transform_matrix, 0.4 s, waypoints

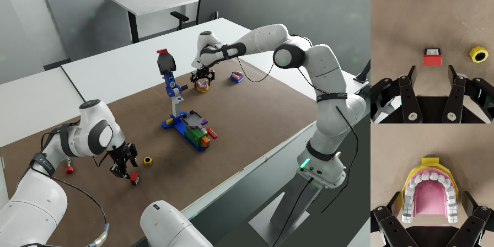R 730 -280 13, 0 0 -100, 45 89 0, 87. L 373 388 79, -21 -14 -97, 55 -84 0, 58. Camera -175 522 868, 57 -42 -70, -59 -81 0
right matrix: -0.893 0.449 -0.004 0.730 0.449 0.893 0.004 -0.280 0.005 0.001 -1.000 0.013; gripper: 0.087
left matrix: 0.809 0.548 -0.212 0.373 0.530 -0.836 -0.140 0.388 -0.254 0.001 -0.967 0.079; gripper: 0.058

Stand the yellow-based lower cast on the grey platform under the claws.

right matrix: -0.887 0.461 -0.005 0.726 0.461 0.887 -0.002 -0.282 0.004 -0.004 -1.000 0.013; gripper: 0.088
left matrix: 0.809 0.548 -0.211 0.373 0.530 -0.836 -0.140 0.388 -0.254 0.001 -0.967 0.079
